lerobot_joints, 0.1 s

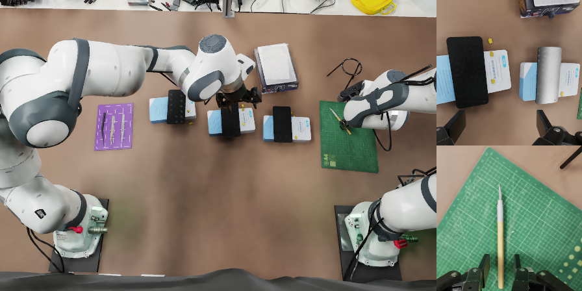R joints 9 8 -2 -159 10 169 -35, 386 -490 23, 3 3 -100, 50 -86 -1, 34. L joints -37 22 -20 -111 -4 145 -53, 363 -50 183, 0 -30 -95, 1 -95 30, 88. Camera -150 25 1118, 36 1 -93, 3 -100 0
{"right_j1.pos": 8.6, "right_j2.pos": 8.4, "right_j3.pos": -1.9, "right_j4.pos": -158.8, "right_j5.pos": 10.5, "right_j6.pos": 168.8, "right_j7.pos": -35.2, "right_grip.pos": 39, "left_j1.pos": -37.2, "left_j2.pos": 21.6, "left_j3.pos": -20.2, "left_j4.pos": -110.9, "left_j5.pos": -3.9, "left_j6.pos": 145.3, "left_j7.pos": -52.5, "left_grip.pos": 100}

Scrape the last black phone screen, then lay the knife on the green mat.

{"right_j1.pos": 9.5, "right_j2.pos": -1.5, "right_j3.pos": -4.0, "right_j4.pos": -160.3, "right_j5.pos": 4.0, "right_j6.pos": 161.0, "right_j7.pos": -30.5, "right_grip.pos": 84, "left_j1.pos": -37.2, "left_j2.pos": 21.6, "left_j3.pos": -20.2, "left_j4.pos": -110.9, "left_j5.pos": -3.9, "left_j6.pos": 145.3, "left_j7.pos": -52.5, "left_grip.pos": 100}
